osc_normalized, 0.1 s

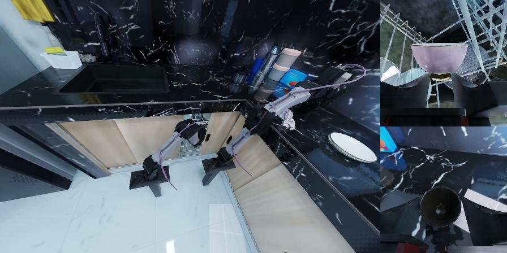R 92 -727 78, 18 -96 -22, -98 -18 -1, 86. L 375 -76 -334, 97 25 -2, -15 50 -85, 42. Camera -260 122 335, 65 -23 -72, -22 -97 11

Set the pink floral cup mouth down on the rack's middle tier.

[0.000, 0.000, 0.000, 0.000, 0.000, 0.000, -0.99, 0.018, -0.035, -0.017, 0.038, 0.022, -0.043, 1.00]
